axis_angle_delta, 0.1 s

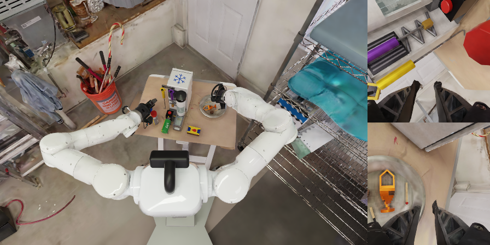R 588 -219 118, 56 32 -76, 77 15 62, 15. L 508 141 172, 82 -42 -38, -4 62 -78, 25. Camera -152 -43 1199, 45 0 -89, 2 -100 0

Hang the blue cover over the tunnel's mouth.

right position: 0.0 0.0 0.0; gripper: 1.5
left position: 0.3 4.0 -1.4; rotation: -0.72 0.61 0.33 25.7; gripper: 2.6
